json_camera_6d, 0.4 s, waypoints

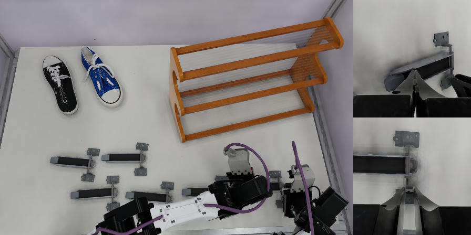R 341 249 964, -6 -31 95, 100 -9 4, 14. L 241 214 980, 45 -24 86, 86 -15 -49, 0. Camera 1003, 4 -42 -91
{"right": {"position": [0.341, 0.249, 0.964], "rotation": [-0.070, -0.947, -0.312, 0.996, -0.086, 0.036], "gripper": 0.014}, "left": {"position": [0.241, 0.214, 0.980], "rotation": [-0.243, -0.960, -0.140, 0.862, -0.147, -0.486], "gripper": 0.000}}

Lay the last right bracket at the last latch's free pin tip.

{"right": {"position": [0.337, 0.240, 0.971], "rotation": [-0.071, -0.949, -0.308, 0.994, -0.092, 0.055], "gripper": 0.000}, "left": {"position": [0.237, 0.220, 0.986], "rotation": [-0.217, -0.967, -0.132, 0.876, -0.133, -0.463], "gripper": 0.000}}
